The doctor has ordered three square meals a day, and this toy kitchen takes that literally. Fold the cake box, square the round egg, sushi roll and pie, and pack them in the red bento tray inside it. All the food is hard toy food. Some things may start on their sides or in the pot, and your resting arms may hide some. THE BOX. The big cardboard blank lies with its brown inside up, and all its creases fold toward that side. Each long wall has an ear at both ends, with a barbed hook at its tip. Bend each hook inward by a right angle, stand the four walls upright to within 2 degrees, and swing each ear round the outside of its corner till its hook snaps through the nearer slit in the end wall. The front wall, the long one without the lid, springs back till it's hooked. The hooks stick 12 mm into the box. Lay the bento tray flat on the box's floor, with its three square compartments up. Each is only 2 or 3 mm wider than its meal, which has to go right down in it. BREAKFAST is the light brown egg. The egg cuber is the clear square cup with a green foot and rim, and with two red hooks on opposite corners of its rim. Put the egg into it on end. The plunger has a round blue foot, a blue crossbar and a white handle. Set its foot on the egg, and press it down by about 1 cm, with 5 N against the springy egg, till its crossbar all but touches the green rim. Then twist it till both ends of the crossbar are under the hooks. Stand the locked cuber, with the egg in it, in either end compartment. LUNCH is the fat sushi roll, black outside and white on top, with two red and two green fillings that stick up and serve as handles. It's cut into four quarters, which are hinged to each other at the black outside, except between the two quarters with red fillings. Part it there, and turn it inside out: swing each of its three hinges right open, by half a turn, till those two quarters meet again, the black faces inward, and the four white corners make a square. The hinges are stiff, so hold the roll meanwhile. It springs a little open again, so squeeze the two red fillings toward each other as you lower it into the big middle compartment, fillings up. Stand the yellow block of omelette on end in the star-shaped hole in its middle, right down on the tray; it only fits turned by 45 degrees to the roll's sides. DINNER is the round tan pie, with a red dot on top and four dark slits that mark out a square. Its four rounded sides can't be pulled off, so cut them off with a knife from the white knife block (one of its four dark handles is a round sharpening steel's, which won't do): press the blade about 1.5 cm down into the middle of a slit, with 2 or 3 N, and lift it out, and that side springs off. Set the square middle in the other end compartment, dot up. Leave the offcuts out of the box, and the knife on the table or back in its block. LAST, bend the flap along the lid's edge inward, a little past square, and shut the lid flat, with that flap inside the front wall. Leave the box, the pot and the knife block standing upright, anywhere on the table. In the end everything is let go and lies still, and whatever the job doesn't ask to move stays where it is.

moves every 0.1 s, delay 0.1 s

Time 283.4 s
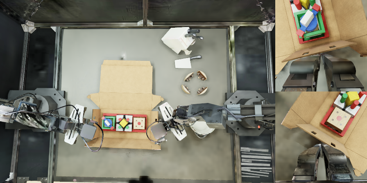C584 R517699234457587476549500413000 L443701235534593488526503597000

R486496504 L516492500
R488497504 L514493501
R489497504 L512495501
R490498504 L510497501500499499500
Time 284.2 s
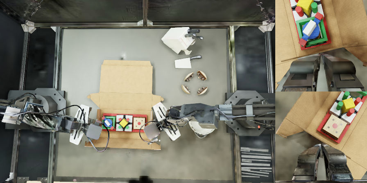C584 R511699234457587476549500413000 L447701235533594488525503597000

R495497504 L506496501
R496497504 L506495501
R496497504 L507495501
R496497504 L506496501
R497497503 L506495501
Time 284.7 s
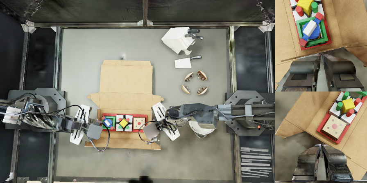C584 R511699234457587476549500413000 L447701235533594488525503597000

R498498503 L504496500
R498499502 L504497500
R499499501 L502498500
R498498501 L501498500
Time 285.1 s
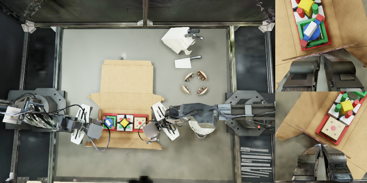C584 R510699235457587476548500412000 L448701235534593488525503597000

R499498501
R499498501
hold
R513497503500502500500 L486498504500501501500
R526496506500503500500 L472498510
R528498505 L470502510
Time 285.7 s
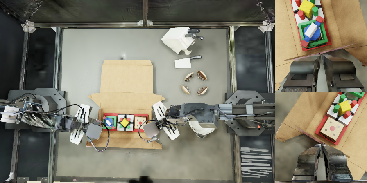C584 R512697236455586477546501411000 L447698236537592488526502596000

R526503510501505497500 L469510519500498504500
R524508516500509495500 L469515529500497505500
R524508522501512495500 L469517537499495505500
R525510524501512495500 L469517536499492504500
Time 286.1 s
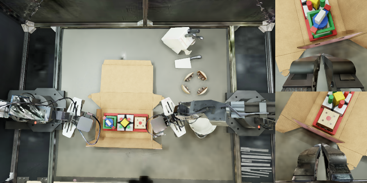C584 R518697242454587483535500406000 L440698245539592489525502597000

R525510523501512495500 L468517534498490503500
R525511522501512495500 L468517532498490502500
R525510523501512496500 L468517532497487502500
R526511524501512496500 L468517531497485501500
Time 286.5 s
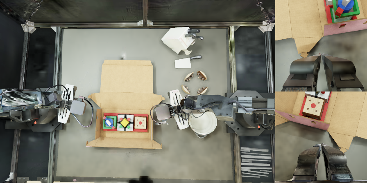C584 R524699251454588491519500402000 L433700259543590494514500599000

R525511522501511496500 L471517526496485501500
R526511524501512497500 L482522511496490503500
R526511524500512497500 L492526497494496504500
R524511521500512497500 L497527488494501505500
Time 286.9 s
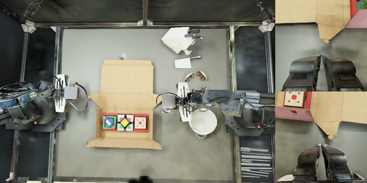C584 R530700261454589499502500400000 L430703268546589501500499600000

R514516511500507496500 L499525489495501504500
R505519501500501496500 L500522489496501503500
R502521496500498496500 L500520491497500503500
R501518497500498497500 L497518490496500504500
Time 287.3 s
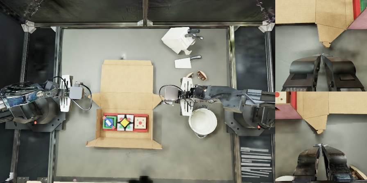C584 R531703265455589503494500400000 L433708269546589501500500600000

R501516496500498497500 L494515489496501504500
R501514496500498498500 L492512489496501504500
R501513495500498498500 L490511488496501504500
R501513495500498497500 L491510489496501504500
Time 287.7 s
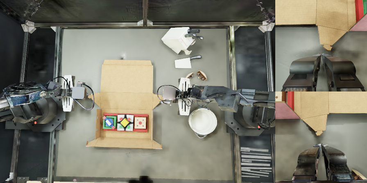C584 R530706266454589503494500400000 L434709269546589501499499600000

R501513494500498497500 L490510489496501504500
R501512494500497498500 L490511489496501504500
R503510494499497498500 L492509491497501503500
R504508493499498497500 L495505494498501502500
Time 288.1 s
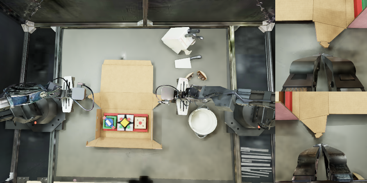C584 R528708266454589503495501400000 L432711267544590498500502600000

R505507494499499497500 L497503497
R505507494500498497500 L499501498
R506507494500498497500
R506507494500498497500
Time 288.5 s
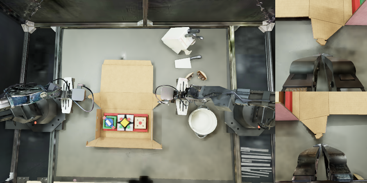C584 R528708266454589503494501400000 L431711266543590497501503600000

R505506495
R504505496
R504503497
R504503499
